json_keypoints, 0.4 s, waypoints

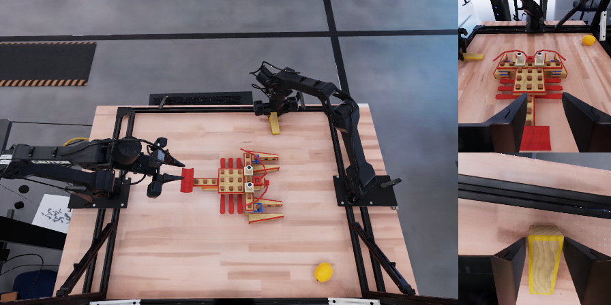R 335 -181 27, 0 0 -100, 13 -99 0, 36. L -2 163 238, -2 -86 -50, -100 1 1, 36. Camera -301 15 1024, 42 0 -91, -1 -100 0
{"right": {"points": [335.1, -180.9, 146.6, 331.0, -152.9, 26.7, 338.3, -208.5, 26.5]}, "left": {"points": [-0.5, 267.0, 298.7, -30.5, 163.8, 238.5, 25.9, 163.2, 237.8]}}

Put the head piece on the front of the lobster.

{"right": {"points": [334.1, -180.7, 148.9, 332.2, -170.8, 28.9, 334.9, -190.6, 28.9]}, "left": {"points": [-0.5, 267.0, 298.7, -30.7, 163.8, 238.5, 26.1, 163.2, 237.8]}}
